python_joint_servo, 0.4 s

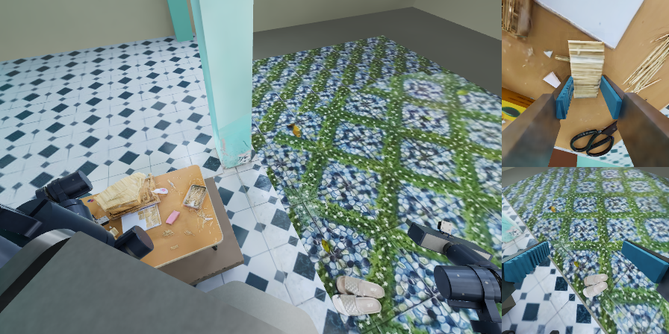R joints 111 -91 72 78 -10 -53 -157, 634 -404 168, 74 0 -68, 0 -100 -1, 92. L joints -97 -96 29 -95 9 93 76, 213 651 36, 0 0 -100, -26 -97 0, 33. Torso joints 491. Base. Head 22 52. Camera 145 29 860, 57 23 -79, 38 -93 1
right.servo_j([1.936, -1.580, 1.260, 1.358, -0.177, -0.924, -2.748])
right.gripper.move(0.092)
left.servo_j([-1.688, -1.675, 0.506, -1.664, 0.156, 1.628, 1.332])
left.gripper.move(0.033)
torso.move(0.491)
base.move(0.000, 0.000, 0.000)
head.move(0.385, 0.907)

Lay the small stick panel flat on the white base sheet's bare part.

left.servo_j([-1.708, -1.681, 0.618, -1.832, 0.182, 1.813, 1.487])
left.gripper.move(0.030)
base.move(0.000, 0.000, -0.001)
head.move(0.383, 0.906)
